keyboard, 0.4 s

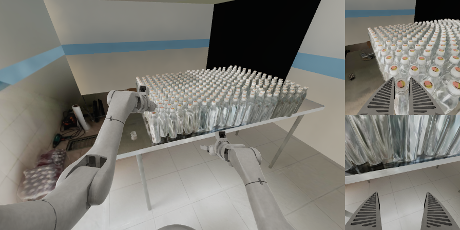R 242 648 624, -1 66 76, 100 0 2, 119. L -131 444 779, 13 54 83, 99 0 -15, 37. Base. Camera 675, 0 55 84, 100 1 0

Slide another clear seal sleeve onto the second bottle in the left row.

L> a3 f6 z15
